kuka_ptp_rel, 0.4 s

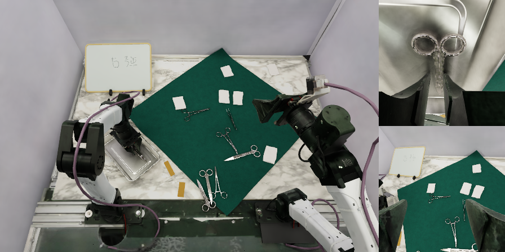R joints 19 38 56 -21 -5 16, 248 -193 363, 91 40 -6, 37 -88 -28, 88. L joints -6 97 56 -50 0 -49, 247 255 17, -2 1 -100, 68 -73 -2, 22. Camera -172 45 946, 49 -1 -87, -1 -100 1

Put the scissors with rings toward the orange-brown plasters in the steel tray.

L: PTP_REL {A1 -0.34, A2 -3.63, A3 5.09, A4 -8.86, A5 0.19, A6 -0.36}
